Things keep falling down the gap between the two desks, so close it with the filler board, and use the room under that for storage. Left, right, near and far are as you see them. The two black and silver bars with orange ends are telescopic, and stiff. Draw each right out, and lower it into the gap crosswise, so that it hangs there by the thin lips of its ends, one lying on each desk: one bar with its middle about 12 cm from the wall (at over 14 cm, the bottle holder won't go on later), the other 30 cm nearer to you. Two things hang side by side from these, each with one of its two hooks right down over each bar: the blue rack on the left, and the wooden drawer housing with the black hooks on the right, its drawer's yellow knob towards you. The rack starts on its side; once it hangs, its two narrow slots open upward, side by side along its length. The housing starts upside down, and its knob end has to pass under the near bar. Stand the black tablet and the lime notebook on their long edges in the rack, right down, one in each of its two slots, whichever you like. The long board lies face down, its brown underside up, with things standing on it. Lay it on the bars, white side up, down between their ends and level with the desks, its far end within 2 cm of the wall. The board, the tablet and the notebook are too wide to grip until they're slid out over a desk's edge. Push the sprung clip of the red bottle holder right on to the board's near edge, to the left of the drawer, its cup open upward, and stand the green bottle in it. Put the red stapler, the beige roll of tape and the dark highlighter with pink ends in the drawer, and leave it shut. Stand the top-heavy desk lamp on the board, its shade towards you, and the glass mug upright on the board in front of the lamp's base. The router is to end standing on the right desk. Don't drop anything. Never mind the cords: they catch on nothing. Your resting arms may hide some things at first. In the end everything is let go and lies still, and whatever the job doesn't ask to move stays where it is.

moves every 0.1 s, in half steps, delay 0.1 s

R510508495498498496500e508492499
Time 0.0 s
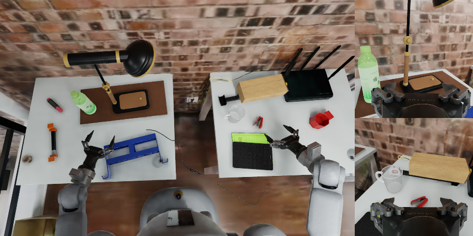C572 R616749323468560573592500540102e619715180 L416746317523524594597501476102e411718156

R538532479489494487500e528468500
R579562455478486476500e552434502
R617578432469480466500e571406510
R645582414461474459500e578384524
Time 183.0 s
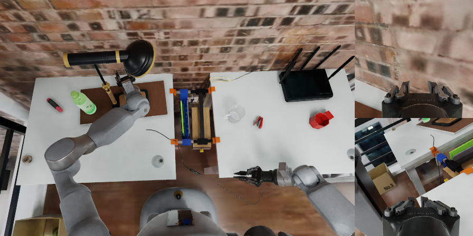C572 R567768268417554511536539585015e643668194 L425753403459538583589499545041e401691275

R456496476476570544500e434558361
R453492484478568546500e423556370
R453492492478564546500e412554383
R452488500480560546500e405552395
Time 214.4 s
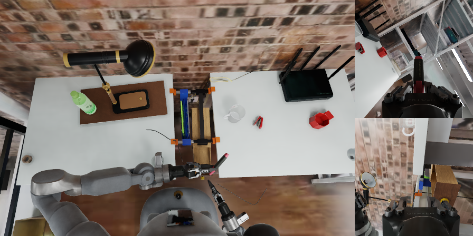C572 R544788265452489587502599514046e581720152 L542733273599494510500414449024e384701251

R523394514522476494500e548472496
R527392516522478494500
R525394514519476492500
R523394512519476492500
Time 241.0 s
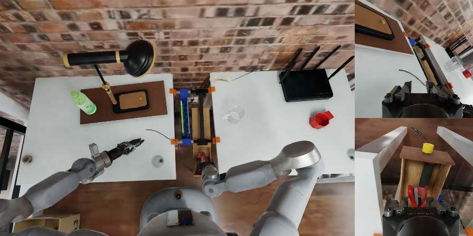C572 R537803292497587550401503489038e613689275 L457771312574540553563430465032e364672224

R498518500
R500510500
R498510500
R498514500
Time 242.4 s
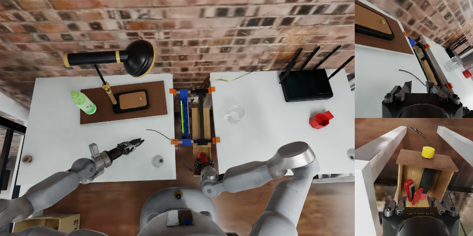C572 R536808292497586550401503489048e611693275 L457771312574540553563430465032e364672224

hold
hold
hold
R500466502
R500432500
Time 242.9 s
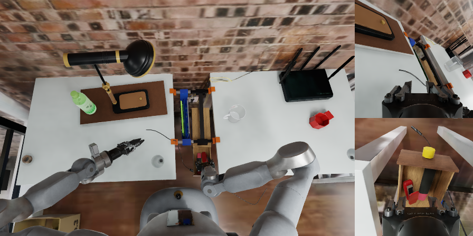C572 R537807292497587550401503489050e612692275 L457771312574540553563430465032e364672224

R496402498
R494392495
R493384489
R493380487
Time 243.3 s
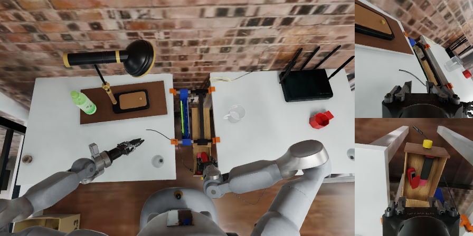C572 R538789291498587550401504489050e617683274 L457771312574540553563430465032e364672224

R491426491
R492472499e499480508
Re495490508
hold
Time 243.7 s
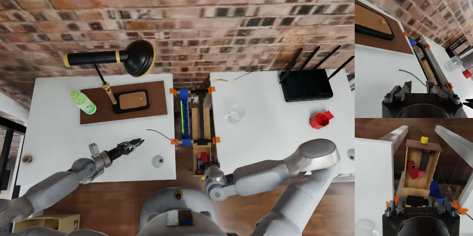C572 R537777290497586550401503489050e619677274 L457771312574540553563430465032e364672224

R496500498
R496500498
hold
hold
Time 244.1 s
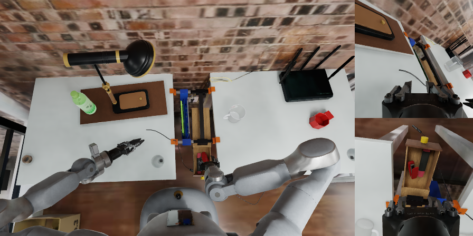C572 R537777290497586550401503489050e619676275 L457771312574540553563430465032e364671222

hold
L500454504500494502500
L499406508500488504500
L511372509504490502500
L516372503504492502500
L514374503504490502500
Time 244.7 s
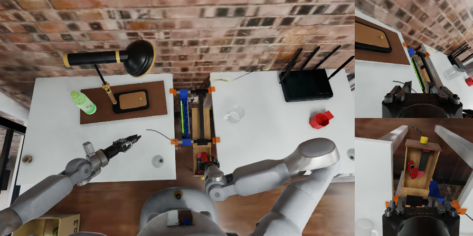C572 R537777290497586550401503489050e619676275 L455751314567543560569433471032e362662210

L514376503504490502500
L514376503502492504500
L512376505502492504500
L512374505504490504500
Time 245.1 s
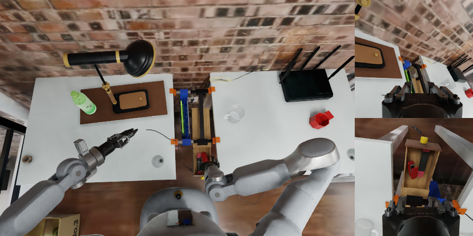C572 R537777290497586550401503489050e619676275 L455730316561544565572436476032e363656198

L510378503504490506500
L512378503504492506500
L510378505504492506500
L506378505504490506500
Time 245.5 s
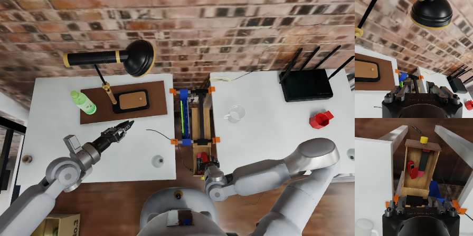C572 R537777290497586550401503489050e619676275 L455706317554546571577438482032e364655189

L506378505506490505500
L506428502504496504500
L508476499
L504500498
